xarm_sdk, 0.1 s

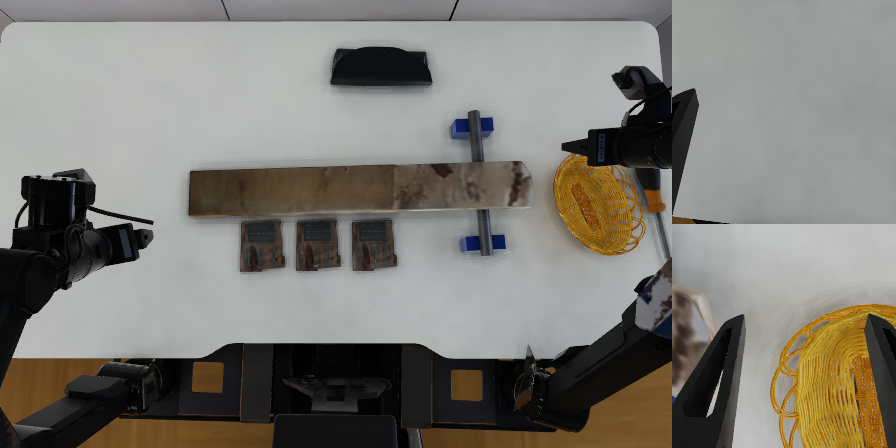R 387 -364 110, 28 31 -91, 18 -95 -27, 52. L 221 328 121, 25 5 -97, 21 -98 0, 94. Camera 151 2 840, 14 1 -99, 3 -100 0
right.set_servo_cartesian([387.4, -364.4, 109.9, -163.5, -18.8, 5.6])
right.set_gripper_position(455)
left.set_servo_cartesian([221.2, 327.8, 120.9, 179.9, -14.9, 11.9])
left.set_gripper_position(823)

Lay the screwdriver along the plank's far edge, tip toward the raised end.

right.set_servo_cartesian([388.2, -440.0, 110.6, -162.9, -24.5, 3.9])
right.set_gripper_position(464)
left.set_servo_cartesian([221.1, 327.8, 120.7, 179.9, -14.9, 11.9])
left.set_gripper_position(828)
